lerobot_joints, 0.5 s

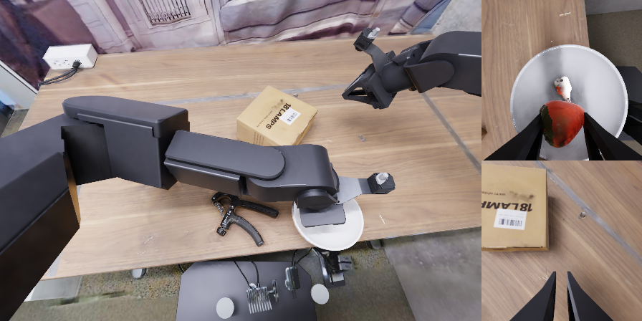R joints -75 57 94 -98 -71 7 38, 594 -219 151, 42 41 -81, 79 -61 10, 11. L joints 56 -7 -96 111 53 15 -69, 346 -136 89, 2 -43 -90, -100 -1 -1, 41. Torso joints 20. Base. Camera 218 28 501, 49 0 -87, 1 -100 0
{"right_j1.pos": -74.8, "right_j2.pos": 56.6, "right_j3.pos": 94.4, "right_j4.pos": -97.9, "right_j5.pos": -70.7, "right_j6.pos": 7.4, "right_j7.pos": 37.6, "right_grip.pos": 11, "left_j1.pos": 55.6, "left_j2.pos": -7.2, "left_j3.pos": -95.6, "left_j4.pos": 111.3, "left_j5.pos": 52.9, "left_j6.pos": 15.2, "left_j7.pos": -68.7, "left_grip.pos": 41, "t1.pos": 20.0, "forward.pos": 0.0, "left.pos": 0.0, "turn_left.pos": 0.0}

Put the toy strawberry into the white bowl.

{"right_j1.pos": -68.7, "right_j2.pos": 58.7, "right_j3.pos": 91.3, "right_j4.pos": -103.3, "right_j5.pos": -75.5, "right_j6.pos": -8.6, "right_j7.pos": 29.4, "right_grip.pos": 3, "left_j1.pos": 53.0, "left_j2.pos": -6.8, "left_j3.pos": -98.1, "left_j4.pos": 107.2, "left_j5.pos": 51.2, "left_j6.pos": 13.6, "left_j7.pos": -65.4, "left_grip.pos": 30, "t1.pos": 20.0, "forward.pos": -0.1, "left.pos": 0.2, "turn_left.pos": 0.0}
